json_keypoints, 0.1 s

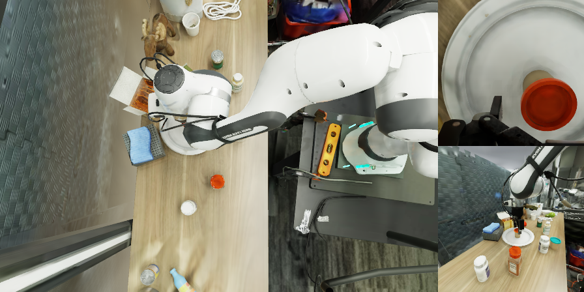R 624 42 51, -1 0 -100, -85 52 1, 82. Camera 473 254 932, 4 -17 -99, -98 -18 -1
{"arm": {"points": [625.2, 41.4, 171.0, 667.6, 15.3, 50.4, 580.0, 68.5, 51.7]}}

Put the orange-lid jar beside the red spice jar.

{"arm": {"points": [622.3, 41.0, 169.2, 649.1, 25.5, 49.2, 595.8, 57.9, 49.3]}}
